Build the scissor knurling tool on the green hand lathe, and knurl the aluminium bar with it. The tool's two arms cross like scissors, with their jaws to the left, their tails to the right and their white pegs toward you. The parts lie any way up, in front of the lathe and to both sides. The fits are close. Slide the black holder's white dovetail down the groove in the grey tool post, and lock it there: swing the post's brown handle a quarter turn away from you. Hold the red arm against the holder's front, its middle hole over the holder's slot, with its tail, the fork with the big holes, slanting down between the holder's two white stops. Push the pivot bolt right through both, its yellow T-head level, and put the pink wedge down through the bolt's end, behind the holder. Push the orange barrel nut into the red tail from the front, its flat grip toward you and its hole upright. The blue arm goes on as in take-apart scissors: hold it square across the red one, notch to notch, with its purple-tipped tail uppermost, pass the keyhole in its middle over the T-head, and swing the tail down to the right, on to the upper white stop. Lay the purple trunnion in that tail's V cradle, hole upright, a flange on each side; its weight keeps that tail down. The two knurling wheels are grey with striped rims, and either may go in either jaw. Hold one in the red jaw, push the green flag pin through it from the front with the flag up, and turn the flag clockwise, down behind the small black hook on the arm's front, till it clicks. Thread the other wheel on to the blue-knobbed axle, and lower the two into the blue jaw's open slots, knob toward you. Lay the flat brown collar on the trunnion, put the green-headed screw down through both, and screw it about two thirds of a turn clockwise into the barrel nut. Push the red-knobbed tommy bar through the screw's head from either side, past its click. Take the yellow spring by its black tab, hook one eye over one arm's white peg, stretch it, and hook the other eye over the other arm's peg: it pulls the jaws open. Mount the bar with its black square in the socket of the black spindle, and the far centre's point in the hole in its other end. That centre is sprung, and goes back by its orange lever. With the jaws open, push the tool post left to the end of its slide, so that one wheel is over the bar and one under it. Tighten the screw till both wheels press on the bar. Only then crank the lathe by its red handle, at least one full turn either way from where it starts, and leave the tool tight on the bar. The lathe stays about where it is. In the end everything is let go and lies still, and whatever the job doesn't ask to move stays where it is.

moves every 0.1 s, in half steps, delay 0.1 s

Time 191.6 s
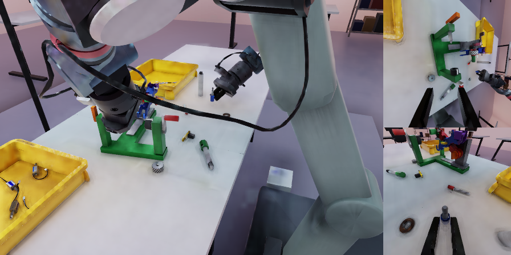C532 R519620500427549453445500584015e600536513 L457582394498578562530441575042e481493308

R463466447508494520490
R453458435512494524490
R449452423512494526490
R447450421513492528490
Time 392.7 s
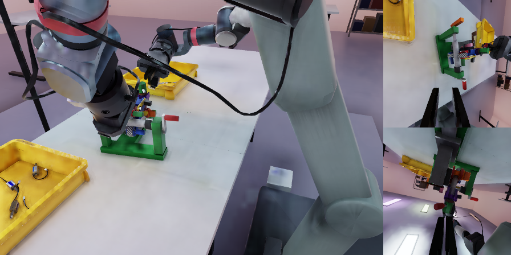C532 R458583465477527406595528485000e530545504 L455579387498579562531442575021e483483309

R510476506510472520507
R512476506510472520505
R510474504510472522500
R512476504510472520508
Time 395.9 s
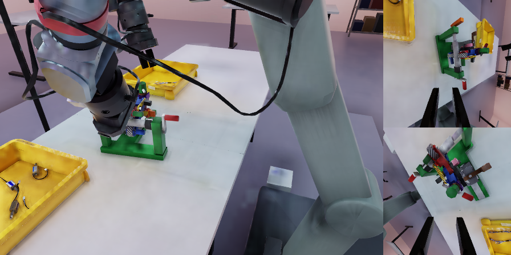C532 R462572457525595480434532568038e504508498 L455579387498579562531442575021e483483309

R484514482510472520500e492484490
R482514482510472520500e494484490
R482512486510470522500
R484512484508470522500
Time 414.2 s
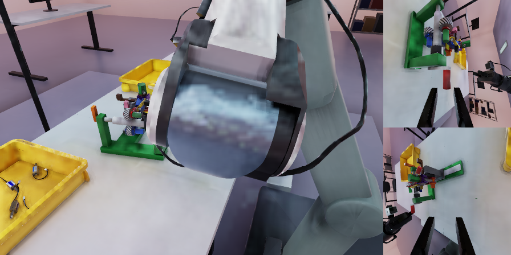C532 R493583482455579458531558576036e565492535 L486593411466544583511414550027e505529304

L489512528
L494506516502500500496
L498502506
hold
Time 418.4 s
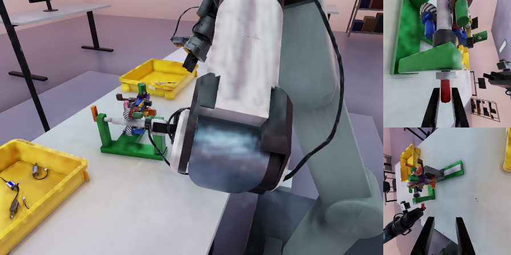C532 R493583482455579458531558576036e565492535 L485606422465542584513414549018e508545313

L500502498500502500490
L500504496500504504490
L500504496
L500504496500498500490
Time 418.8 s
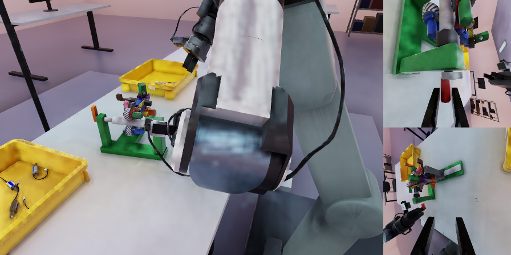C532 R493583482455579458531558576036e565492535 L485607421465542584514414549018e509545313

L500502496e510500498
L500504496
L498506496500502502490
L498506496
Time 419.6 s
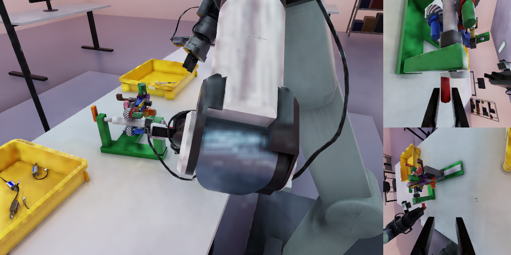C532 R493583482455579458531558576036e565492535 L485608420465541584514414548018e510545313

hold
hold
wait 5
L500500492
L498504484
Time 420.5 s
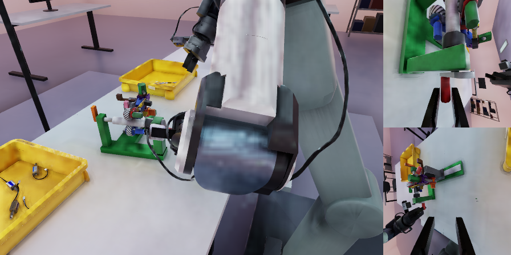C532 R493583482455579458531558576036e565492535 L485609419466542584513414549018e510544312

L498504478
L498502478
L498496478
L498492480
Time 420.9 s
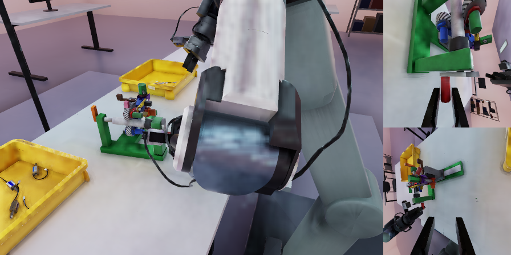C532 R493583482455579458531558576036e565492535 L484609415466542584513414549018e509542310

L498488482
L498486482
L500482486
L500480488
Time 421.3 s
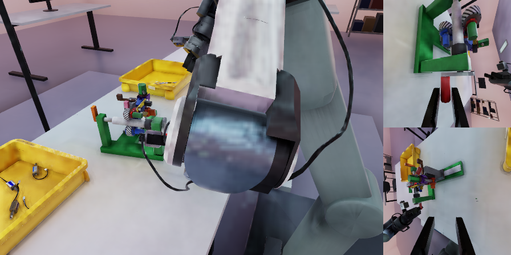C532 R493583482455579458531558576036e565492535 L483608410466543584513414549018e507538308

L500476490
L502476494502500498490
L502474498
L502474500
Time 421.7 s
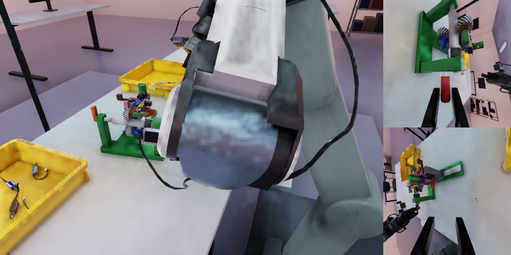C532 R493583482455579458531558576036e565492535 L483604408465543584513414549018e506534306

L504474504502502502490
L504474506
L504482504
L504492502
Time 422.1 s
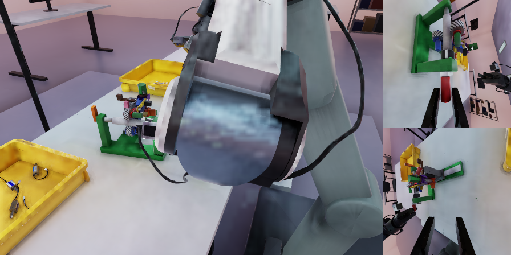C532 R493583482455579458531558576036e565492535 L483599408465542584513414549018e506532304

L504496502e510500498
L504496502
L504498502
L504498502
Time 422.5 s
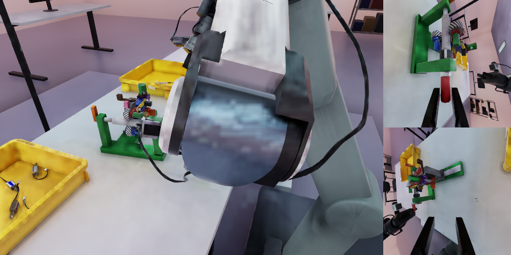C532 R493583482455579458531558576036e565492535 L483599408465542584513414549018e507532304

L504498502
L504498502
L504490506
L506482512
L506478518
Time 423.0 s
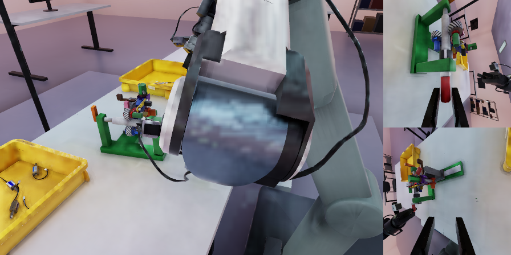C532 R493583482455579458531558576036e565492535 L483598408465542584513414549018e507532304

L508480520
L508480522
L510480522
L508484516
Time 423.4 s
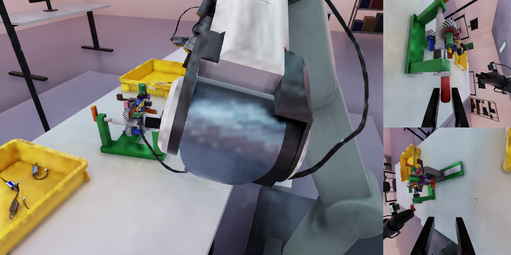C532 R493583482455579458531558576036e565492535 L483596411465543583513414550018e507532304

L508486518
L510488522502506502490
L510488524504506502490
L508492520502500498490
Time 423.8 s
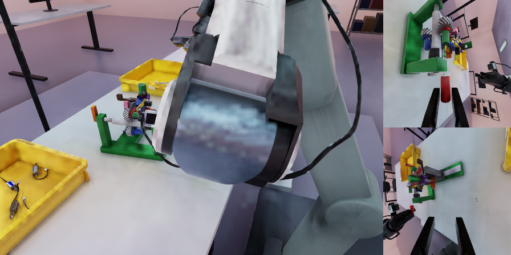C532 R493583482455579458531558576036e565492535 L484595414465543584514414550018e505533305

L508494520
L508494518
L508496516504502500490
L508496516504504502490
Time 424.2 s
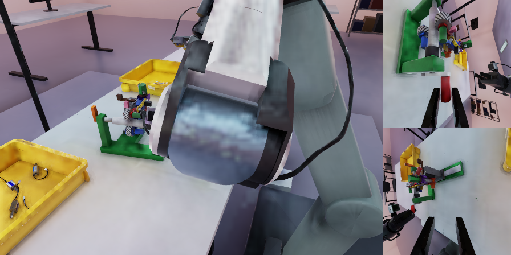C532 R493583482455579458531558576036e565492535 L484595416465543583513414550018e504535307

L508498514
L508498512502502500490
L506498512500500496490
L506498510
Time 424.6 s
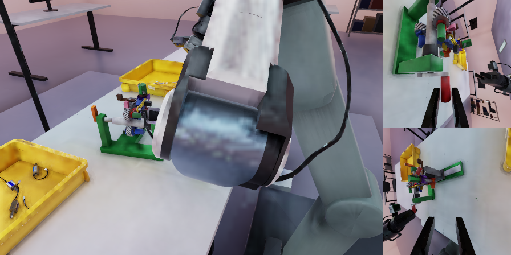C532 R493583482455579458531558576036e565492535 L485595418465543583514414550018e505537308

L506498510
L506498510504504504490
L506498508504502504490
L506498508502500500490
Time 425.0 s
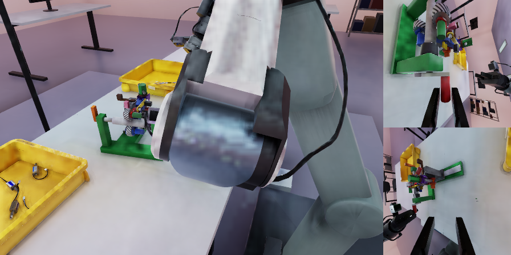C532 R493583482455579458531558576036e565492535 L485596419465542584514414549018e504538309

L506498508
L506498508
L506500508502504500490
L506500508
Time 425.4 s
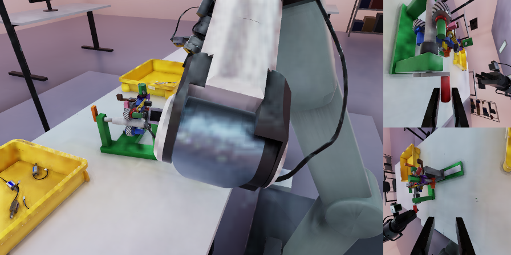C532 R493583482455579458531558576036e565492535 L485596419465542584514414549018e505539309

L506500508
L506500508
L506500508500500500490
L506498506500498498490
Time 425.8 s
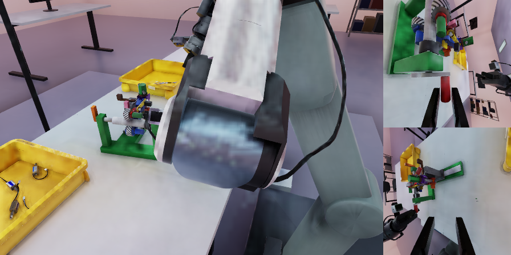C532 R493583482455579458531558576036e565492535 L485597420465542584514414549018e505539310

L506496504
L506496504
L506496504
L506496504
L506496504
L506496504
L506496504
L506496504
L506496504502502498514
L506496504502502498512
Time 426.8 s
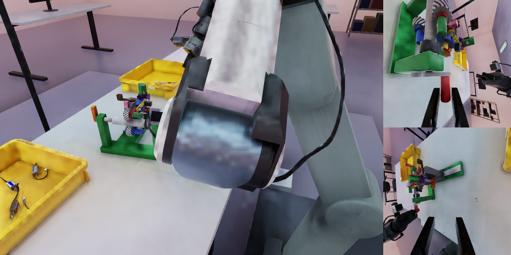C532 R493583482455579458531558576036e565492535 L485597420465543583513414550019e505540310

L504498504502500500509
hold
hold
hold
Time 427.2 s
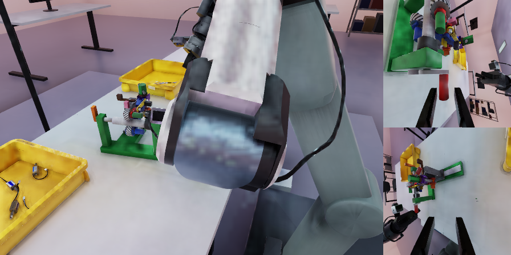C532 R493583482455579458531558576036e565492535 L486597421465542584513414549029e505539309

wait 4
L506490480
L513480462
L493480444490508498500
L467480437484514496500
L439476429480518498500
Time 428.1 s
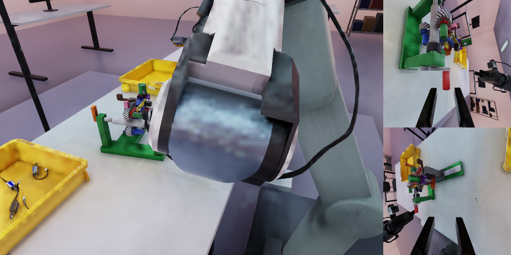C532 R493583482455579458531558576036e565492535 L485593412468546583513415552029e503529305

L427478421476520498500
L421476419474522498500
L422478417474522498500
L422482415474522500500
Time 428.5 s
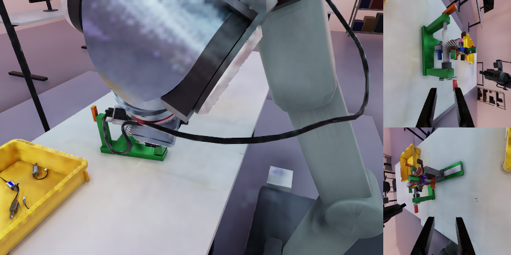C532 R493583482455579458531558576036e565492535 L471588398482559579519423561029e493506301

L410482396470520497500e546484481
L404474394470518497500e510474494
L414472418476516498500
L443482443484514498500
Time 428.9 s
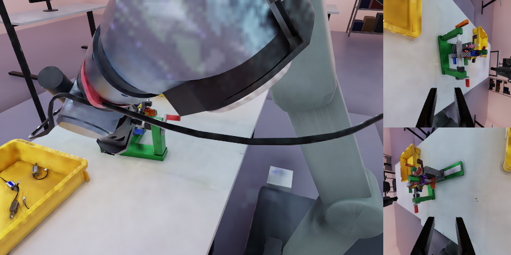C532 R493583482455579458531558576036e565492535 L455584379495574568527436572029e498503299

L455484461488510500500
L480492480494506500500
L492496498
hold
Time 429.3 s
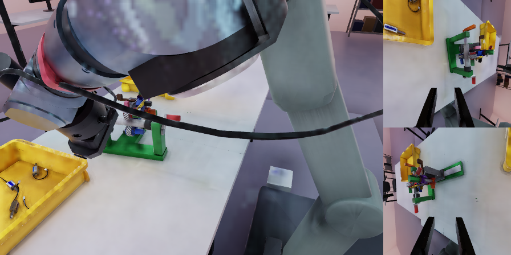C532 R493583482455579458531558576036e565492535 L448582372499578562532441575029e495501300

hold
hold
hold
hold
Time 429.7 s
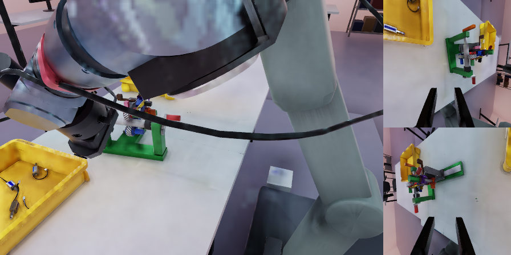C532 R493583482455579458531558576036e565492535 L448582372499578562532441574029e495501300

hold
hold
hold
hold
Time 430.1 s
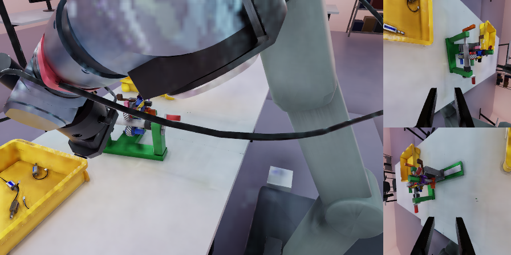C532 R493583482455579458531558576036e565492535 L448582372499578562531441574029e495501300

hold
hold
hold
hold
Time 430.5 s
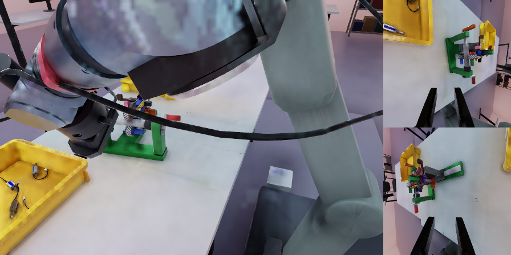C532 R493583482455579458531558576036e565492535 L448582372499578562532441574029e495501300

done
